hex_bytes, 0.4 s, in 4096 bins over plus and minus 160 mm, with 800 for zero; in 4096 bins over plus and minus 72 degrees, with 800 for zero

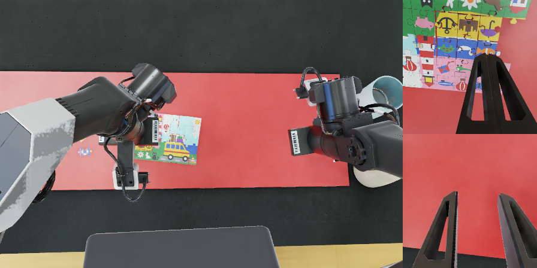R 265 769 154, -4 97 25, 98 -1 19, 30. L -65 807 152, 4 100 4, -100 4 -1, 2. Camera 852, 8 98 19, 100 -8 0

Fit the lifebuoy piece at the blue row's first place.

800800800800800800B108BCA727F37B680B2EDFB8
